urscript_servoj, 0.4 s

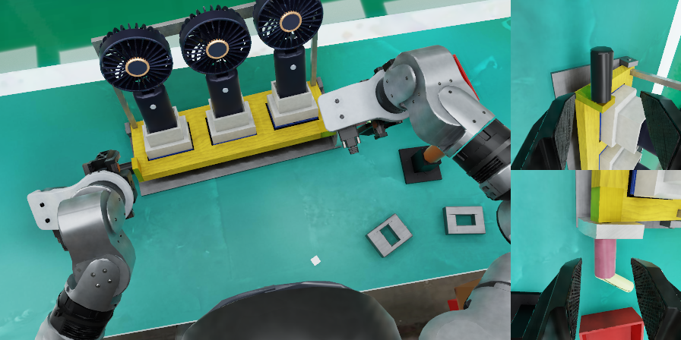R joints -56 -57 47 6 -6 23 72, 314 -171 77, 13 20 -97, 98 11 15, 34. L joints -21 36 -18 -32 -109 -40 90, 288 177 92, 52 3 -85, 85 7 52, 47. Camera 98 16 731, 24 -4 -97, -17 -99 0
servoj([-0.9730, -0.9976, 0.8158, 0.1096, -0.0996, 0.3996, 1.2584]) # right
rq_move(148) # right
servoj([-0.3688, 0.6243, -0.3187, -0.5573, -1.8962, -0.6990, 1.5775]) # left
rq_move(108) # left

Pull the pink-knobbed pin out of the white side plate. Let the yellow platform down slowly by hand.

servoj([-0.9708, -1.0210, 0.8021, 0.1158, -0.1005, 0.4093, 1.2583]) # right
rq_move(145) # right
servoj([-0.3687, 0.6413, -0.3095, -0.5521, -1.8906, -0.6972, 1.5913]) # left
rq_move(105) # left
